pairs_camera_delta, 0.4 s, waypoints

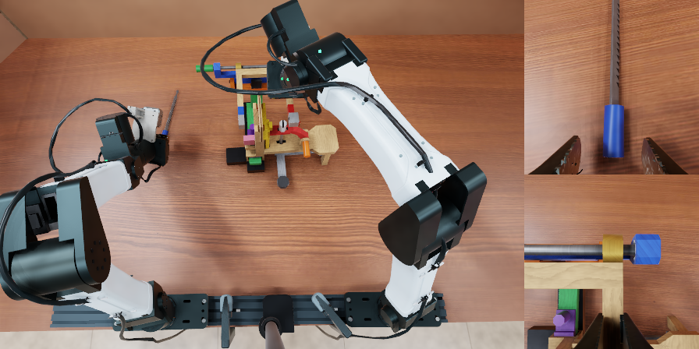R 55 -191 676, -7 -18 98, 100 -5 6, 12. L -263 -91 826, 11 -39 92, 99 17 -4, 39. Camera 787, 0 -31 -95

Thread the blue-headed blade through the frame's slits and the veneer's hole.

R: position x=+0 y=+0 z=+0 grip=-12 | L: position x=+4 y=-9 z=+13 rotation rx=+0.9 ry=-0.7 rz=-0.3 grip=+1
